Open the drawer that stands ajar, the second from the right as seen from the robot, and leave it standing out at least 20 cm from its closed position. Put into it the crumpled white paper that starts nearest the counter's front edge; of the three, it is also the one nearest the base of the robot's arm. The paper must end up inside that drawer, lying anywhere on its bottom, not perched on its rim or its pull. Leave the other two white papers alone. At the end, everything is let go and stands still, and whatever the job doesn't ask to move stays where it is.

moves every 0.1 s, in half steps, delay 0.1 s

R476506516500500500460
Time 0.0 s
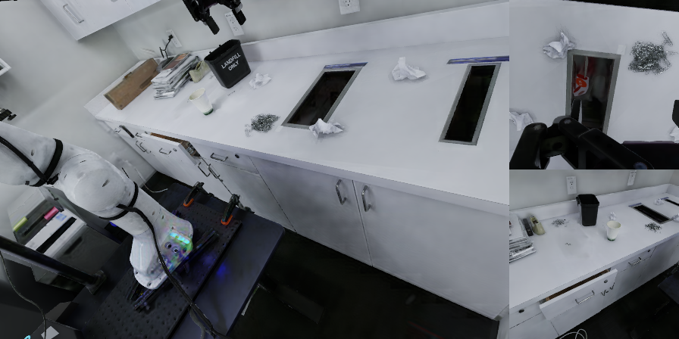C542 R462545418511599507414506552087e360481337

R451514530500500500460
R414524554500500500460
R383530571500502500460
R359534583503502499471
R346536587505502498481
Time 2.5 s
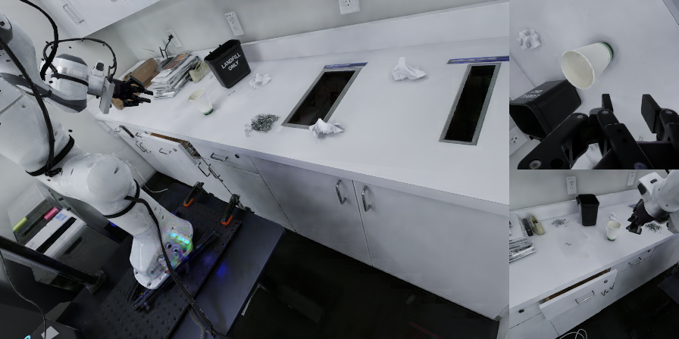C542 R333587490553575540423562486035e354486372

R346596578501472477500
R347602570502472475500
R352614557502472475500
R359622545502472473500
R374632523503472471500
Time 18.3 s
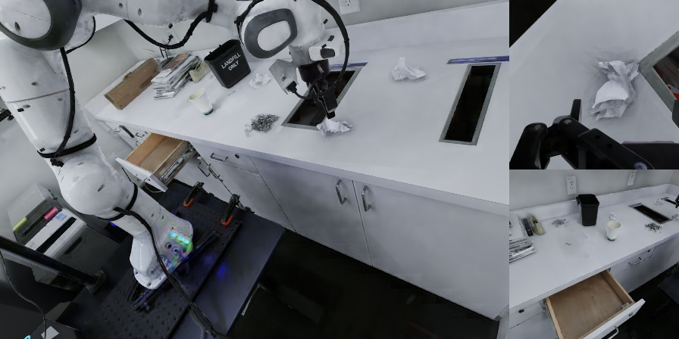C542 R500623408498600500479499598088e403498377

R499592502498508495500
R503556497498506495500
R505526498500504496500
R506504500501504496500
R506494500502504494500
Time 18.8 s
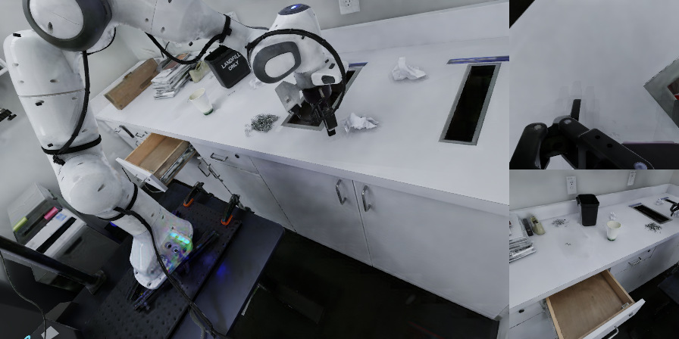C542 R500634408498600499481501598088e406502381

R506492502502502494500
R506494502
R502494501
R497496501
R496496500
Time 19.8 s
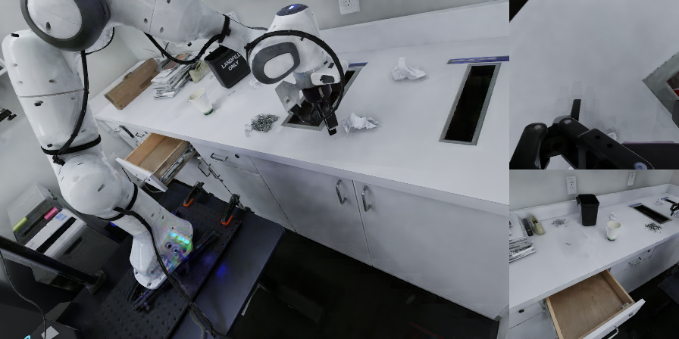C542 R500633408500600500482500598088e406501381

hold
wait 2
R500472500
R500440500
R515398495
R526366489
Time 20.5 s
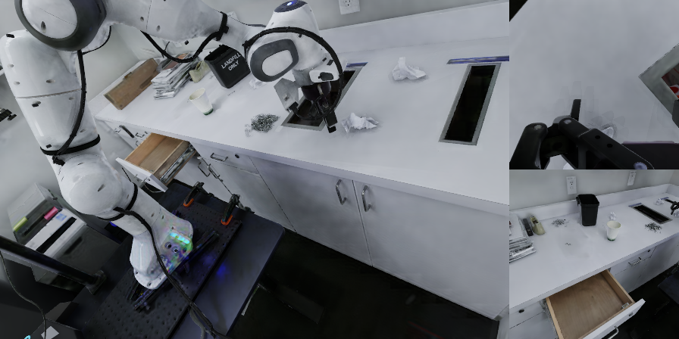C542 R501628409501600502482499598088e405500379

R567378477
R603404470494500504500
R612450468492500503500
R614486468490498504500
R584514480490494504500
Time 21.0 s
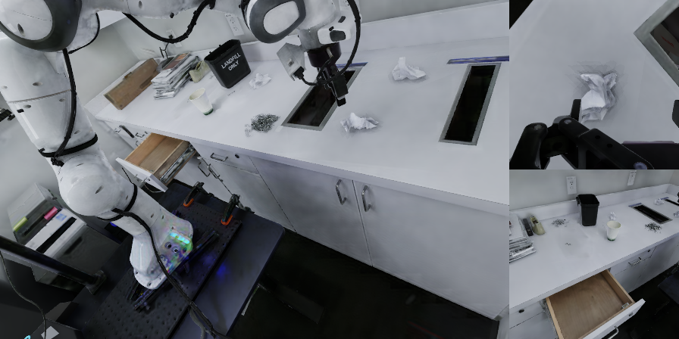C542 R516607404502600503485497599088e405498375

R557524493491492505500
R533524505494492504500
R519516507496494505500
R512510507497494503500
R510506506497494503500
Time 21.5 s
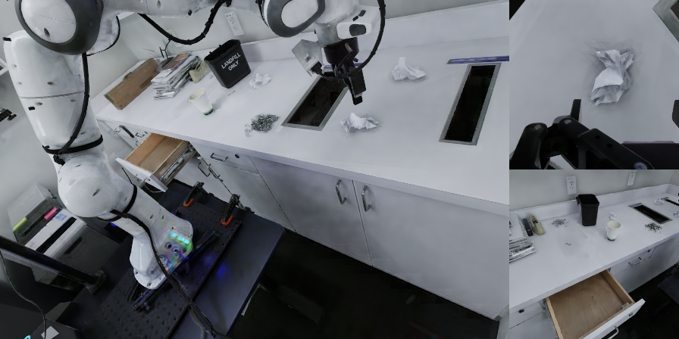C542 R520610403501600500484500599088e410503377

R511506504497494503500
R509506504
R506504500
R504502495
R502500494
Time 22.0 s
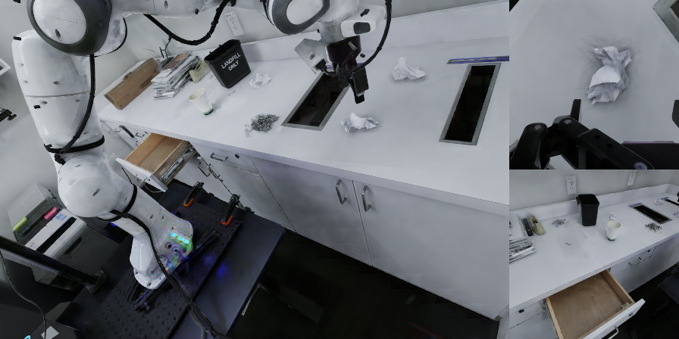C542 R522611404500600499482501598088e411504378

R499496497
R496496499
R496498500
R495498502
R495498502
R495498502
R495498502
R496498500
R496498500
R496498499
R496498499
R499530491
R503562486
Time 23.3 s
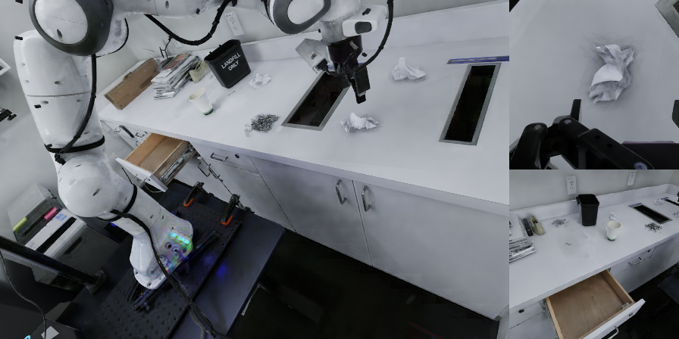C542 R522611404500600499482501598088e412505379

R506596485503500499500
R513622488
R516620491
R517608496
R516572502
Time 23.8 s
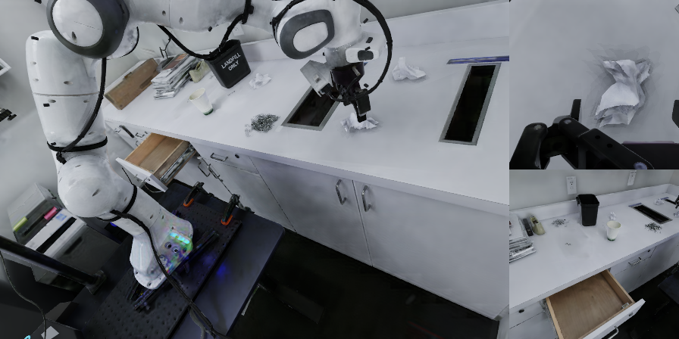C542 R521628401498600499482501598088e415509381

R517540505
R517516505
R517506505
R517506505
R517506505
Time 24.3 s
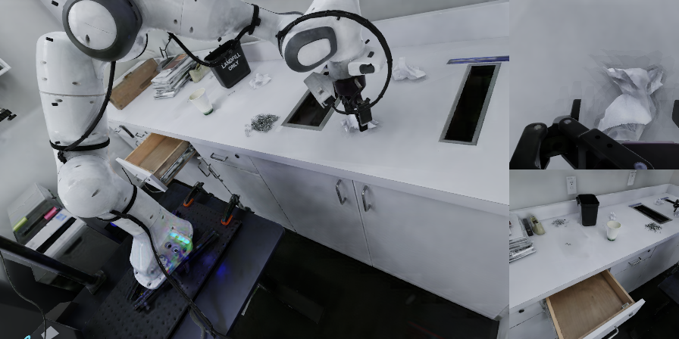C542 R521632401499600499482501598088e417512382

R514506503
R510506502
R507506503
R503504503
R503504503
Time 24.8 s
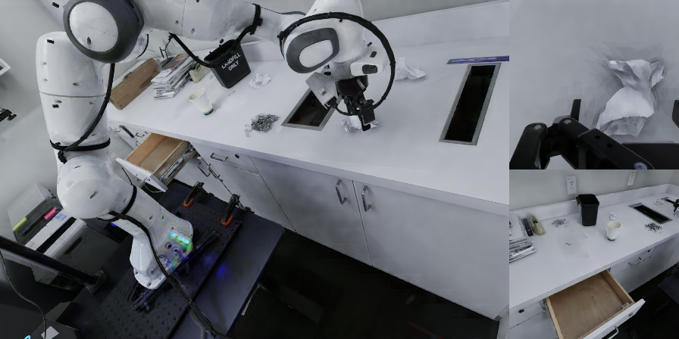C542 R522632402500600500482500598088e418512381

R502504501
hold
hold
hold
hold
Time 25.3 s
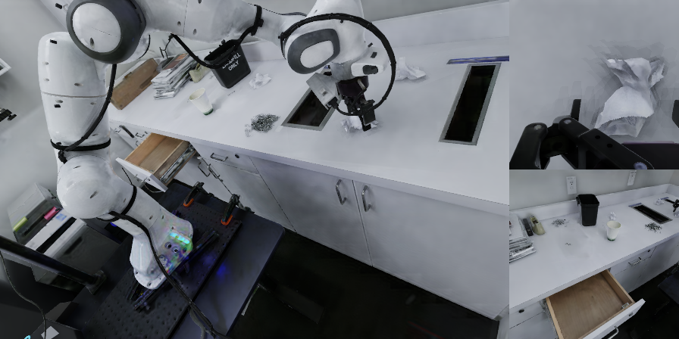C542 R523633402500600500481500598088e418513381

hold
R498498499500500500460
R499498497500500500460
R499498497500500500460
R498498499500500500460
R498496499500500500460
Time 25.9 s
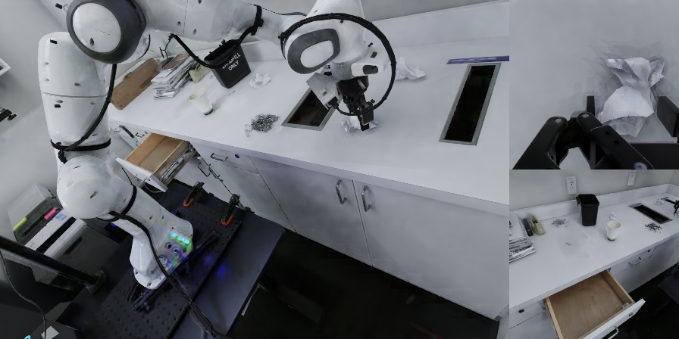C542 R523633402500600500481500598051e418513381

R499496497500500500460
R497476497499500502460
R496454499499500502460
R488418502499500502460
R477386504
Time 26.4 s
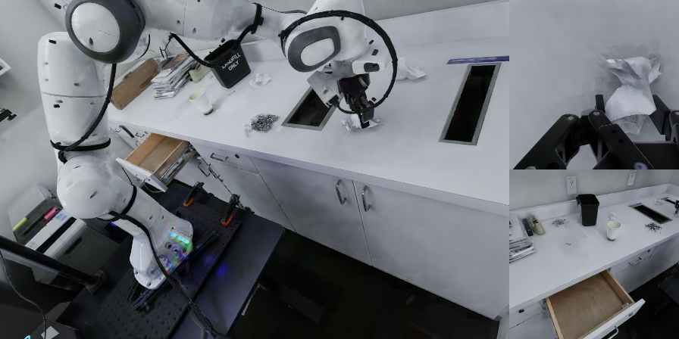C542 R524628402501600501482499598048e416510380

R457380511
R438386514
R442424509
R448460501494502504490
R461488491494502504490
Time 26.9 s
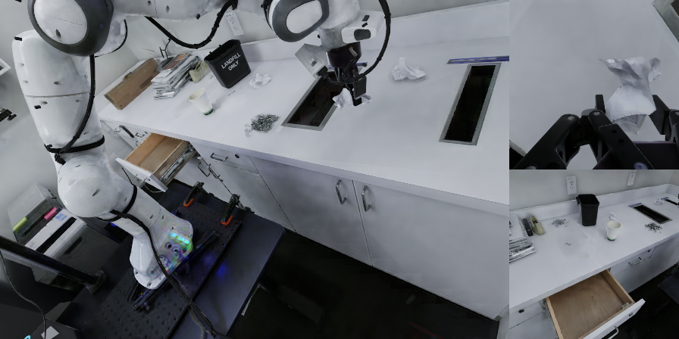C542 R520612406501600503480498598048e411504378

R471500486492502503490
R476502486492502503490
R478498489493502501490
R483494493
R486492497
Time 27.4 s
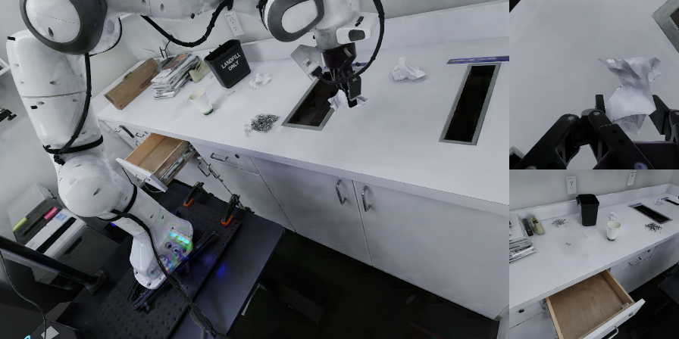C542 R518612404500600500481500598048e409502378

R492492499
R496494499
hold
hold
hold
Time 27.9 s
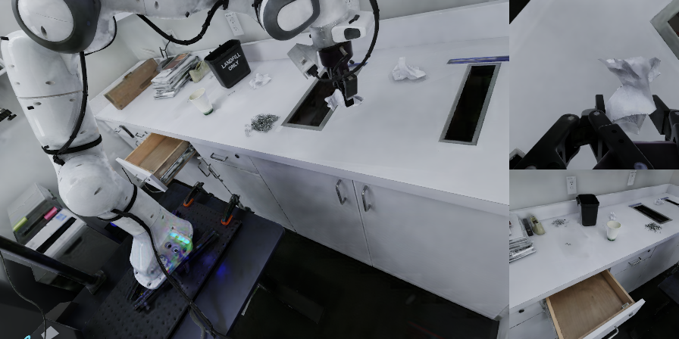C542 R517611404500600500481500598048e408501377

R502504501
R502502501
R502502501
R504502501
R504502501
R504502501
R504502501
R475502514
R447502524
R402502540
R368496550501498498490
R339490558503496497490
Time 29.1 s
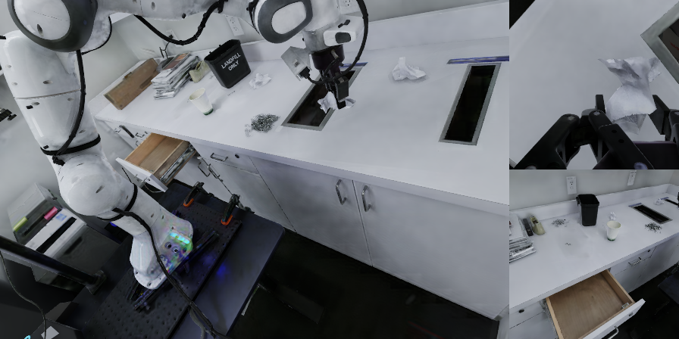C542 R507613409498600498480502598048e403498377

R320486561505494498490
R312486560506494496490
R308486559506494496490
R308488559506494496490
R310488559508492497490
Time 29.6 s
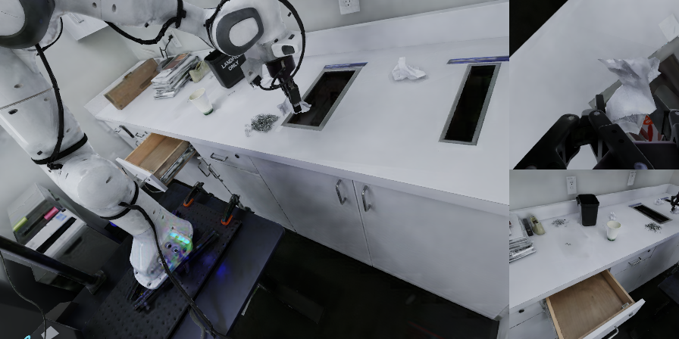C542 R471613423498600496475503597048e386488370

R315488559508492497490
R317488558508494497490
R321488559506494496490
R323488560506494496490
R325490561506494496490
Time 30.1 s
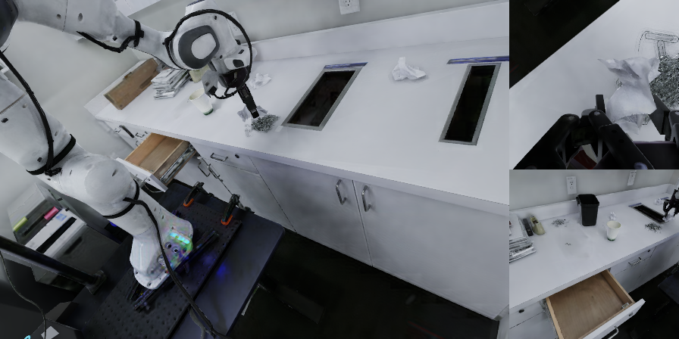C542 R436613436498600496470503595048e375483361

R327490560508494497490
R331492561508494497490
R333492562508494497490
R333494562506494496490
R332496564505494498490
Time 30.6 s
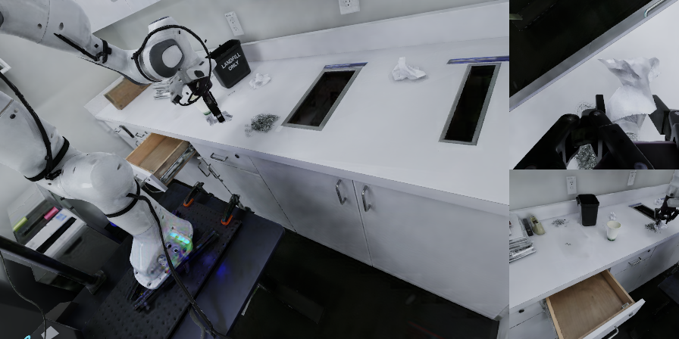C542 R403613448500600497464503593048e368481358

R333496567507494499490
R332498570506494500490
R331500572506496502490
R329504576506496502490
R328506584505496504490
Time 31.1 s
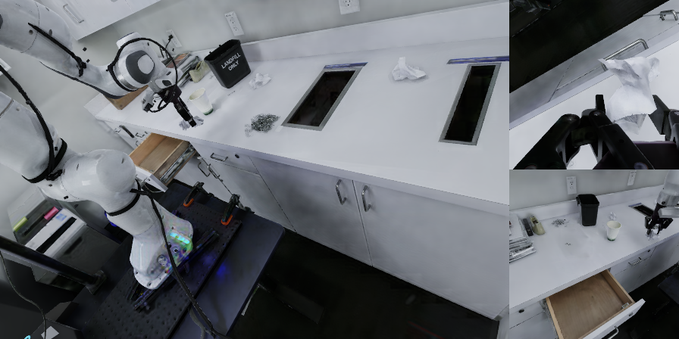C542 R373613457502600498459502591048e363482361

R327510588502496505490
R328512590502496505490
R325514591500496504490
R325514591500496504490
R326514590499494504490
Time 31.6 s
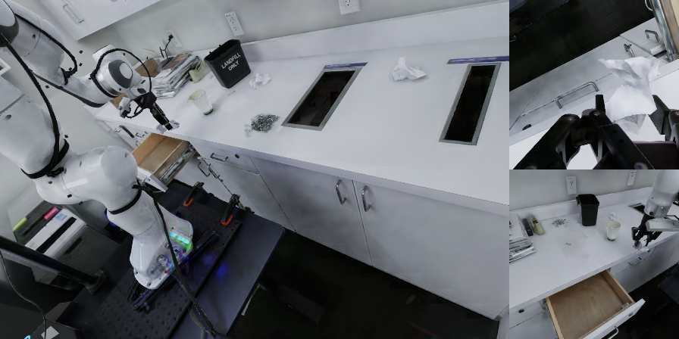C542 R340613470501600501454500589048e359484371

R326516590497494503490
R326518590497494501490
R328534590497496501490
R329548588497496501490
R339582584495496502490
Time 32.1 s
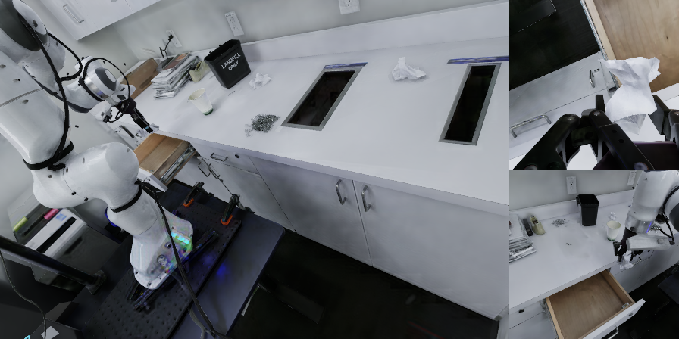C542 R308616483501600502449499586048e352493388

R349608581495496502490
R376642573
R400666566
R433684555
R455692547
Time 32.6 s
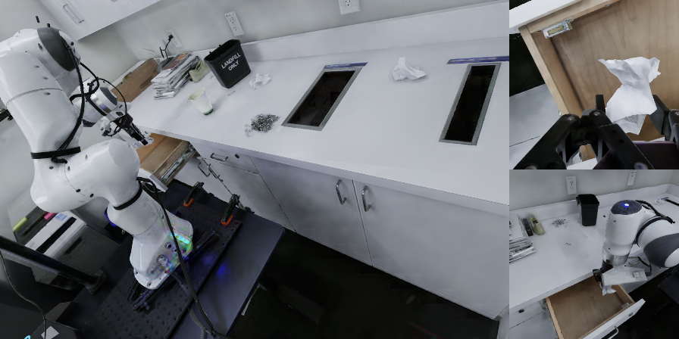C542 R285642491501600498446502584048e341512407

R474676539
R485658533
R488620530
R489590528
R490552526
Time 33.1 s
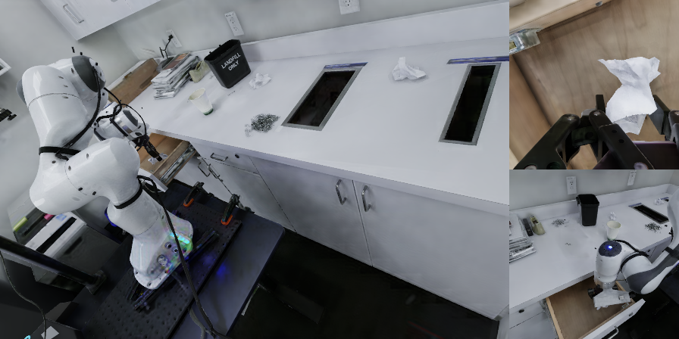C542 R284668492500600497446502584048e336528417

R490526524
R492510520
R494504519
R496504516
R497506512
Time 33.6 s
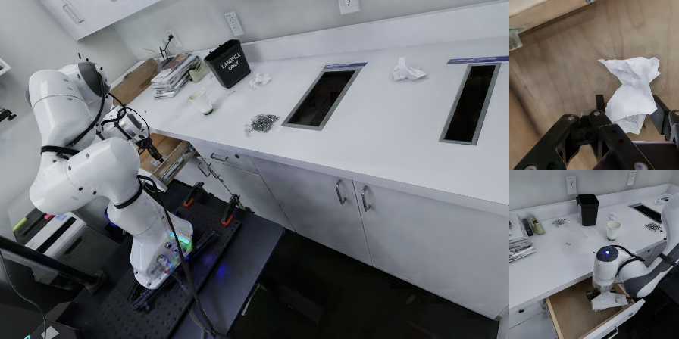C542 R283669494500600499447501585048e335531418

R496508509
R498508506
R497506503
R499504502
hold
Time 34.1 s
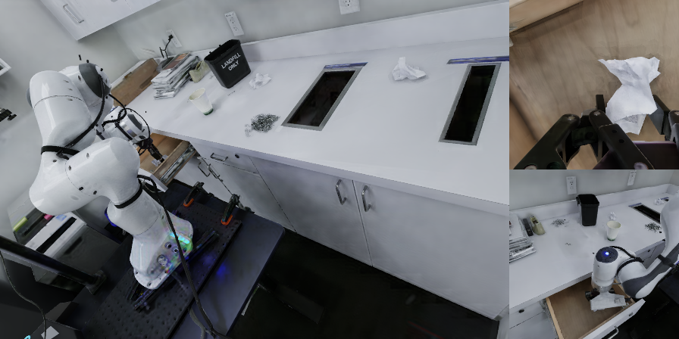C542 R283671495500600499447500585048e335532418

hold
hold
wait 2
R499498497500500500540
R501498498500500500540
R501496498500500500540
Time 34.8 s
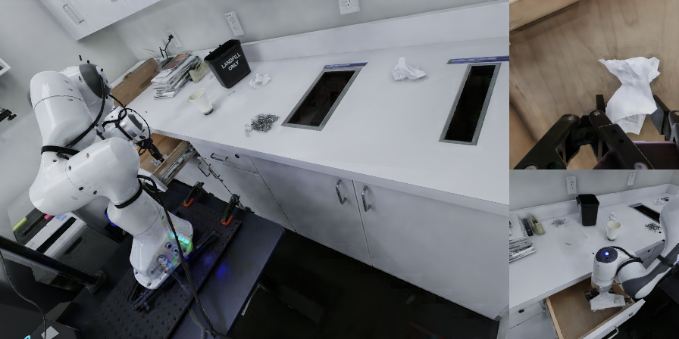C542 R283671495500600500447500585060e334532419

R501496498500500500533
R501478498500500500523
R501462498500500500513
R501430498
R502402494
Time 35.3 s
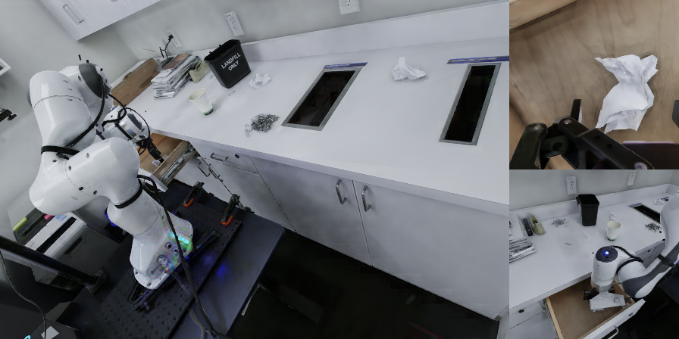C542 R282668497499600501447499585088e335530417

R504368484
R508344475494498498500
R508332469494498500500
R512330466494496500500
R514352465492496499500
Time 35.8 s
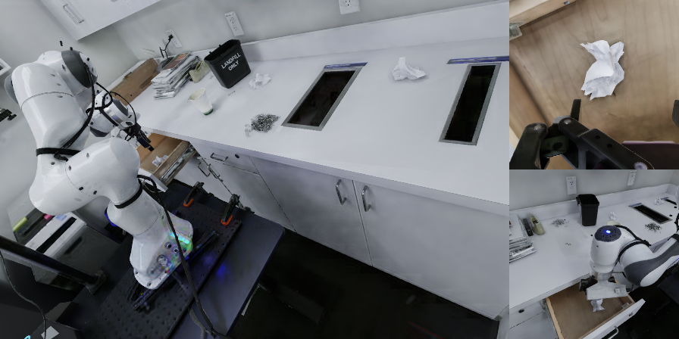C542 R281643500500600503449497586088e337519412

R518374466491496501500
R517422468491496501500
R516460470493494501500
R513488473493494501500
R510500474493494501500
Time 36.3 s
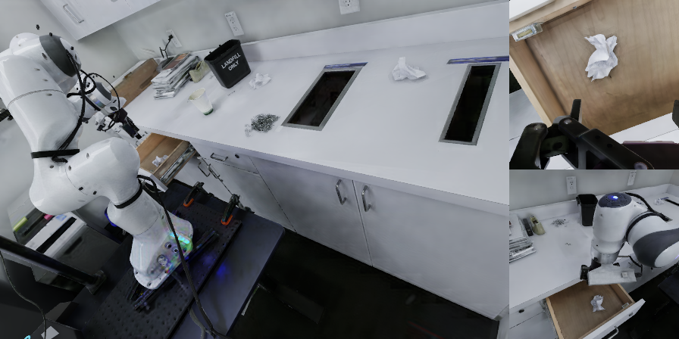C542 R282627498501600503449498586088e339509405

R509500478493494501500
R507496481493494501500
R509494484495496502500
R506492490
R506494491
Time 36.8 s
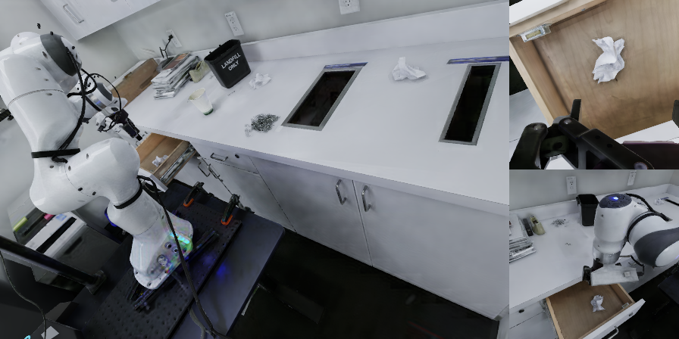C542 R283627496500600500447500585088e340509405

R502496494
hold
hold
hold
hold
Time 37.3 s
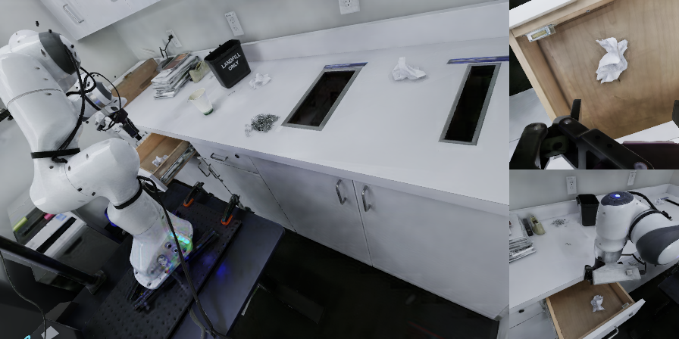C542 R283627495500600499447500585088e341508405

hold
hold
hold
hold
hold
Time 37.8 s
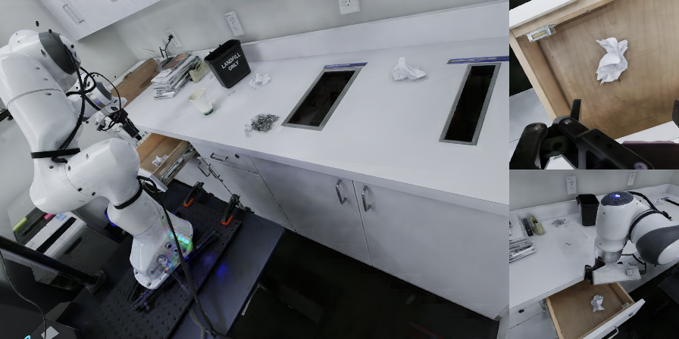C542 R283627495500600499447500585088e341508405

hold
hold
hold
hold
hold
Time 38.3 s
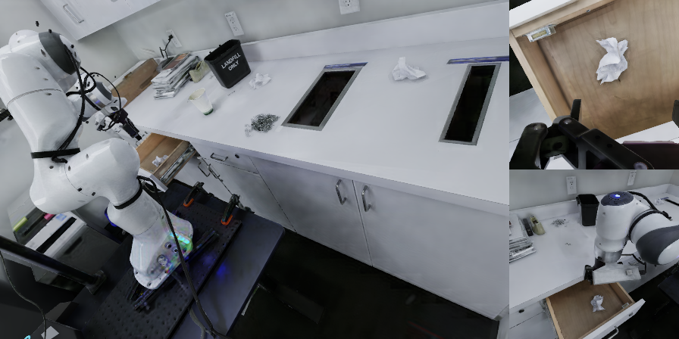C542 R283627495500600499447500585088e341508405

hold
hold
hold
hold
hold
R497500503
done
